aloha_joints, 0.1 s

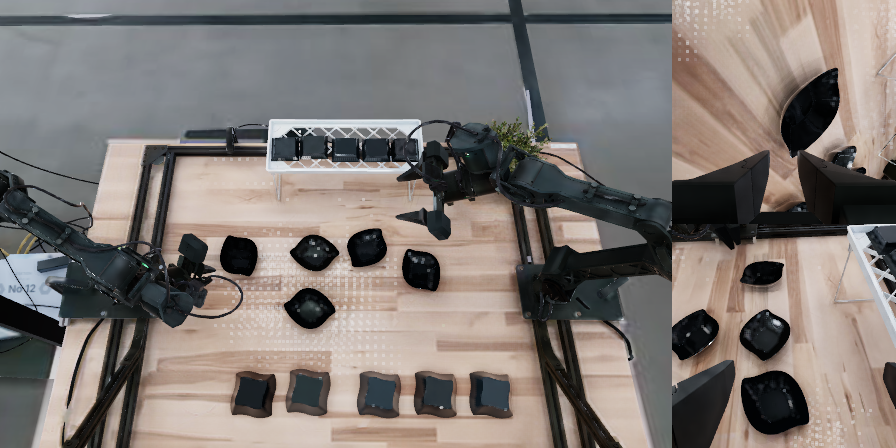R joints -33 65 47 -16 -25 -16, 130 -120 217, 6 83 -55, 100 -6 1, 79. L joints -29 45 18 -45 -37 11, 20 282 70, 40 -51 -76, 70 -37 61, 21. Camera -303 10 1049, 41 0 -91, 0 -100 0
[-0.503, 0.779, 0.320, -0.790, -0.647, 0.187, 0.26, -0.571, 1.138, 0.825, -0.278, -0.433, -0.281, 0.99]

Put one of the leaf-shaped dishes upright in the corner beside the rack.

[-0.485, 0.828, 0.334, -0.776, -0.643, 0.188, 0.27, -0.569, 1.137, 0.816, -0.271, -0.430, -0.285, 1.00]
